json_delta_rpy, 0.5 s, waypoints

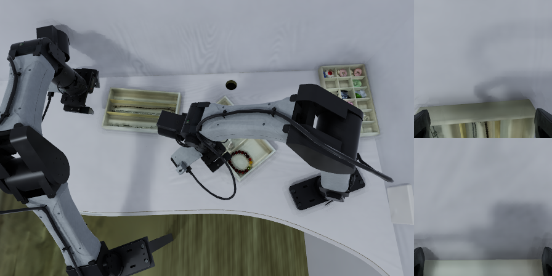R 213 -34 18, 2 -4 -100, 94 34 0, 97. L 468 244 62, 5 -2 -100, 89 -45 5, 83. Camera 32 -5 749, 28 -5 -96, -33 -94 -5

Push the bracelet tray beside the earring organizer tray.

{"right": {"position": {"x": 28.8, "y": -66.9, "z": 10.4}, "rotation": {"roll": 0.9, "pitch": -1.4, "yaw": -1.3}, "grip": 1.00}, "left": {"position": {"x": -0.2, "y": 0.0, "z": 0.0}}}
